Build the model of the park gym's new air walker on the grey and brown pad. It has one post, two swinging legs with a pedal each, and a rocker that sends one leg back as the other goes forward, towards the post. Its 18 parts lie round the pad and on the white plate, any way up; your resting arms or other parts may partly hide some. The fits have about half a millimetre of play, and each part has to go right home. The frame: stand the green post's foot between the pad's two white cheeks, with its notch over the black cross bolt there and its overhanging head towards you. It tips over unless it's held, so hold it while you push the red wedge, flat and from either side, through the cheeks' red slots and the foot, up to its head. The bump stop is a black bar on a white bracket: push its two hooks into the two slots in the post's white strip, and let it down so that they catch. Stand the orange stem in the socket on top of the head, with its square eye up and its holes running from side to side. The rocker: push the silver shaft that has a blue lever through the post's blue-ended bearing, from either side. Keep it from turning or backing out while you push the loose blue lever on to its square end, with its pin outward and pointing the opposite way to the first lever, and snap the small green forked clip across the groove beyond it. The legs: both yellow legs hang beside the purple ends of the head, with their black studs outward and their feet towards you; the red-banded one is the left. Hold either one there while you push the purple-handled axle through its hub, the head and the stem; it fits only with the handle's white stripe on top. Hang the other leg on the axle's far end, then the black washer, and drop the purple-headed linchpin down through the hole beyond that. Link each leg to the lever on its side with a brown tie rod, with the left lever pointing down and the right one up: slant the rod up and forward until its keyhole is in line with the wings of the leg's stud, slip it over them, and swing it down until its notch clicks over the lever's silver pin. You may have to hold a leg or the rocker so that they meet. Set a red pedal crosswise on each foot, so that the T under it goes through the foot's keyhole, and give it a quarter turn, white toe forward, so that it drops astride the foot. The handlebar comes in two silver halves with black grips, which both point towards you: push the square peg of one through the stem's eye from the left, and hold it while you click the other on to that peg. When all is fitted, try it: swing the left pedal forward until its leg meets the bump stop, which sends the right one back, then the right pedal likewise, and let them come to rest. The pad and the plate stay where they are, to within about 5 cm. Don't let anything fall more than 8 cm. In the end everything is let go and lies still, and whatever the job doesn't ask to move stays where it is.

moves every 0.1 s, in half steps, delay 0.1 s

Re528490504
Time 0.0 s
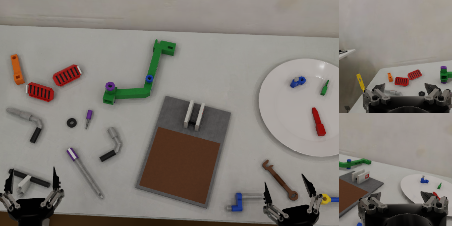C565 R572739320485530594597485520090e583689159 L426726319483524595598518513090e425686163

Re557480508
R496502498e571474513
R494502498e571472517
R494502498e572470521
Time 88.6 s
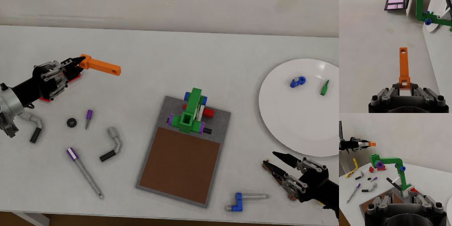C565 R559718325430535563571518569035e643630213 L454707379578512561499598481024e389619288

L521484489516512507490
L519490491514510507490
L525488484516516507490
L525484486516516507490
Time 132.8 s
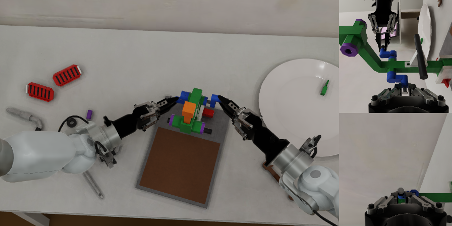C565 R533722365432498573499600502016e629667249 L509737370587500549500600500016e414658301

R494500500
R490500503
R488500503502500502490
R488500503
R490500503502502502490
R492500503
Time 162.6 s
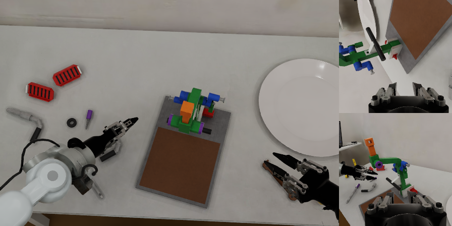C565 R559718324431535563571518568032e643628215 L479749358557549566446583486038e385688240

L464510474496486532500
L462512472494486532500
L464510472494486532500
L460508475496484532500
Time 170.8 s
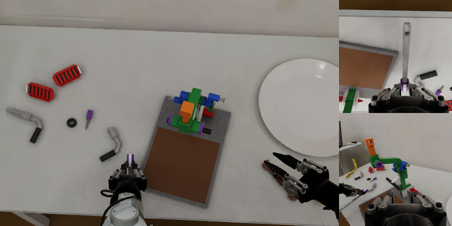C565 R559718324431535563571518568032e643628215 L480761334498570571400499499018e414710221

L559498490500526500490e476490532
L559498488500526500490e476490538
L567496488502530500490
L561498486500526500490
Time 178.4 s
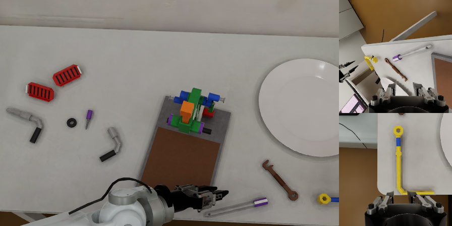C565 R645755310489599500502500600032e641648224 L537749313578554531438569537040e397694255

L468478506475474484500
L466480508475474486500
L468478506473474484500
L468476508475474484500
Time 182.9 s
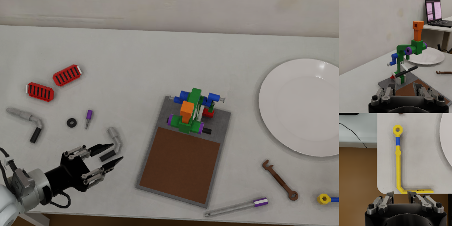C565 R645754311489599500502500600032e642646225 L474720327573539557563498422040e375675211

L482498501491494491500
L486498501493494492500
L486496503493494492500
L486496501493494492500
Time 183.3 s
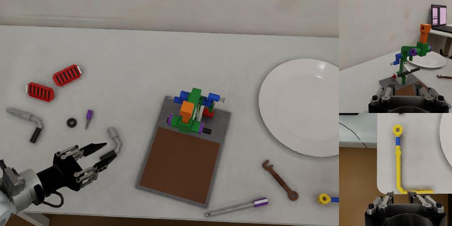C565 R645754311489599500502500600032e642646225 L470719327572537558566490425040e376674208

L484496501493494492500
L492500501496498494500
L496502500
hold
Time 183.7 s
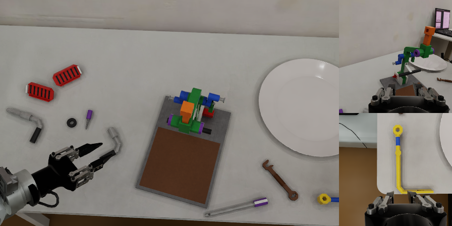C565 R645754311489599500502500600032e642646225 L468719328572537559567485427040e376674207

hold
hold
R494516498
R488530499498500498500
R480546495496498498495
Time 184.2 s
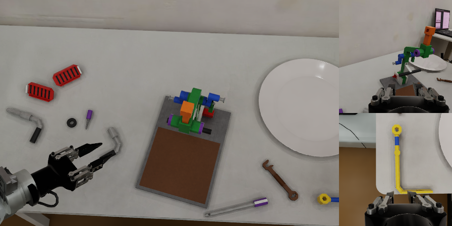C565 R645756311490599500503500600032e641647225 L468719328572536559567484427040e376674207

R476550498496498500495
R480544495
R486536497
R492530499
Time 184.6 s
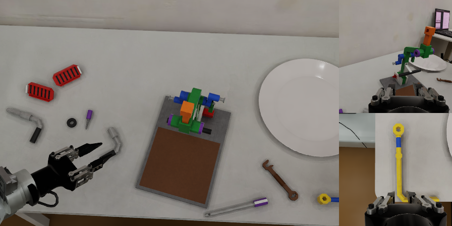C565 R641764311490599499502502600028e640650227 L468719328572536559567484427040e376674207

R496526496
R494522496
R496520496
R496518498
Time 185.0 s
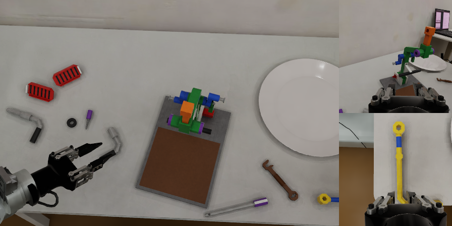C565 R641768311490599499502502600028e640652228 L468719328572536559567484427040e376674207

R498518498
R498518498
R498512496
R498508496
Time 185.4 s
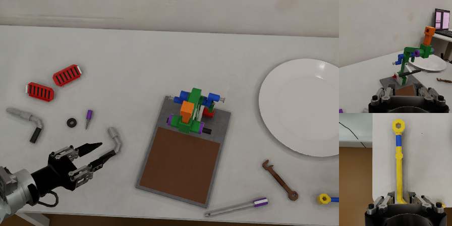C565 R640770311490599498502502600028e639654229 L468719328572536559567484427040e376674207

R498504498
R498504498
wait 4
R500500500498500498472
R500500500498500498472
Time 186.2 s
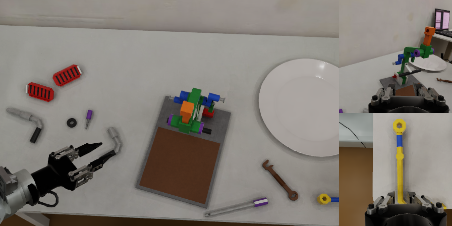C565 R640771310490600498502502600023e639654229 L468719328572536559567484427040e376674207

R498498502500500500482
R500498500500500500489
R502498500500500500489
R500500500500500500489
R500488500
R500476500
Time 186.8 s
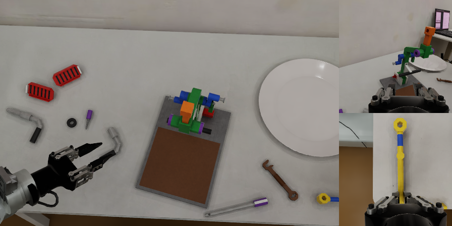C565 R640771310490599497502503600012e639654229 L468719328572536559567484427040e376674207

R502458502
R502446504
R502450506
R502460504
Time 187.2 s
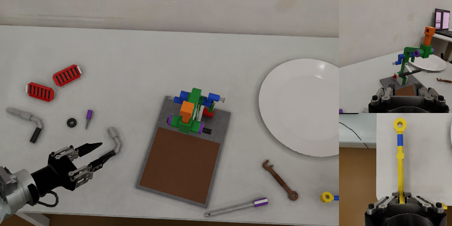C565 R640764310490599497502503600012e640651228 L468719328572536559567484427040e376674207

R500478502
R502490502
hold
hold
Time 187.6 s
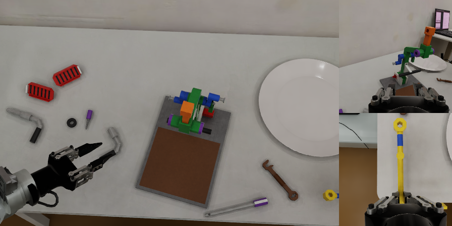C565 R640760310490600497502503600012e641649227 L468719328572536559567484427040e376674207

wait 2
R482498503502492500490 L510504497506502504500
R464498504502486502490 L520508493511506507500
R440500506504476504490 L531514486517510511500
R428502505504472504490 L537514486523512515500
R442504502502478504490 L529512488515508511500
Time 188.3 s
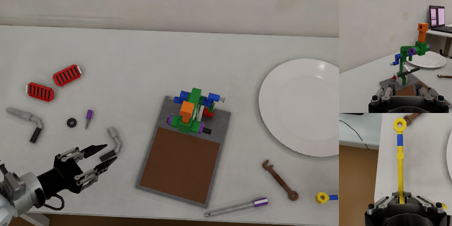C565 R633759312489599499490500600012e641649227 L472721327573535559564497423040e376675207

R442504502502478504490 L531510488515508509500
R434502504504474504490 L533512488521512513500
R432502504504476504490 L533514486517510509500
R434502504504476504490 L531514488517510511500
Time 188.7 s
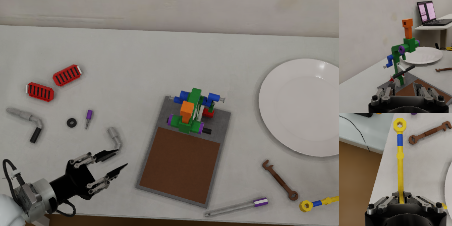C565 R621759312487599499474498597012e641650227 L478723324574534558558512419040e377676209

R428502505506472504490 L535516486521512513500
R432502504504476504490 L531512488519510511500
R432500502504476504490 L529514486517510511500
R428500503506472504490e497502514 L531516486521512513500
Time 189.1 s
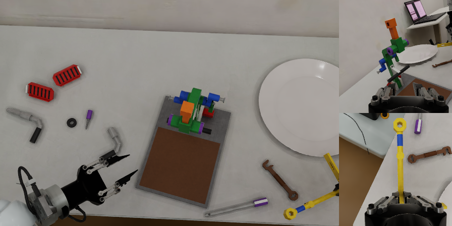C565 R609759313486599500458494591012e640651229 L484726322575532557550528418040e378679210

R432500502504476504490e497500514 L529514488519510509500
R434498502504476504490 L529516488517508509500
R428498505506472504490 L531516486521510513500
R432500502506474506490 L529514486519510511500
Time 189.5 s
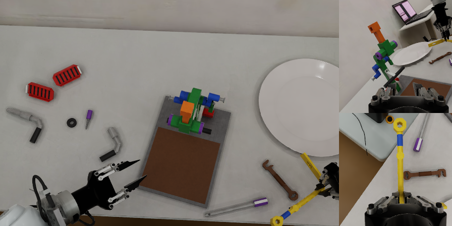C565 R597759314484599501443490582012e640652231 L489729320577531556541544420040e380681211

R430500503506474506490 L527514486517510511500
R428498503506474504490 L531516486521512513500
R430498503504476504490 L529514488519510509500
R428498501506476506490 L527516488517510509487
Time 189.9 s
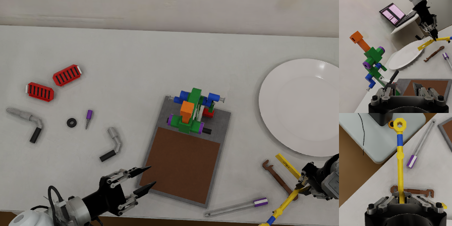C565 R584758314481598502430485570012e638655234 L495732317579529554530558424040e382684211

R426500501506472506490 L529516486521512513487
R432500498506476504490 L527514486519510511491
R430498501506476504490 L529514486519510509500
R424498501506472506490 L531516486521512511500
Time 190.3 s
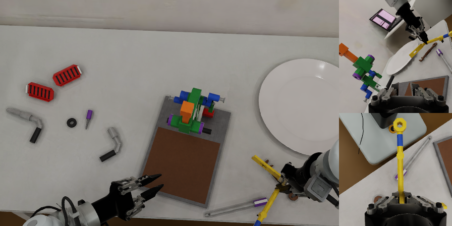C565 R572758314478598503419481556012e636659237 L500734315581529552519570432028e384686212

R430498501506476506490 L527514488517510509500
R430498501506476506490 L527514488519510509500
R424496499508472503490 L531516486523512511500
R428496499506476504490 L529516486517510509500
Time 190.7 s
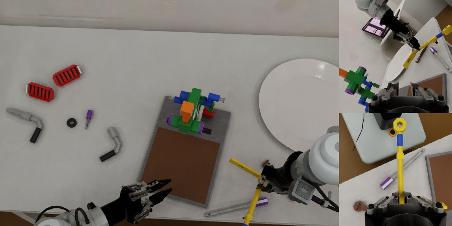C565 R560758315476597503411476540012e634662241 L506737312583527550508581442028e386689214

R426496497506476506490e486508533 L529516486519512511500
R426498499508474505490e484506537 L535516484525514514500
R446496500506480504490 L525514486517510509500
R458498499504486504490 L527514486517510509500
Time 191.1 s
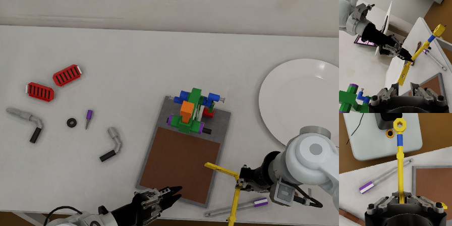C565 R547757315472596504407472524012e631665247 L512741309584527546496589454028e388692215

R462498501504486502490 L533520486527514514500
R470500496502490502490 L543520479529518514500
R484500497 L541524479529518514500
R496500498e503486510 L539522481529516512500
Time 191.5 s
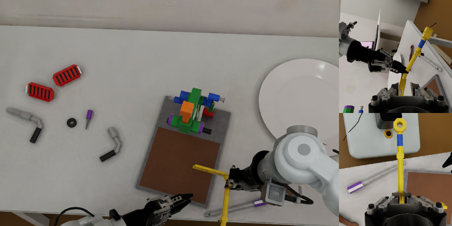C565 R541757315471596504406471516012e629666250 L519744306586527542483595473028e391695218

R496500498e503484510 L535520482523514511500
R502500500 L525516488517510509500
L521510491514508507500
L519510491512508505500
